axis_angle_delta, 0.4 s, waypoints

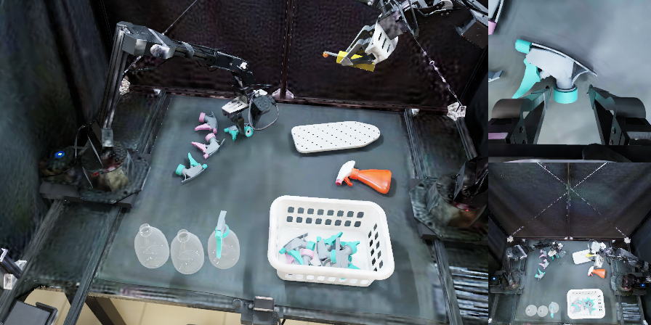R 102 -130 408, 21 67 -71, -95 30 0, 19. L 253 103 27, -16 -16 -97, 72 -69 -1, 43. Camera -669 -1 900, 66 9 -75, 13 -99 0

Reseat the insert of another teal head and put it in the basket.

right position: 0.0 0.0 0.1; rotation: -0.91 0.01 0.41 0.3; gripper: 0.0
left position: -0.4 0.0 -1.1; rotation: -0.01 -0.02 -1.00 1.1; gripper: 4.5
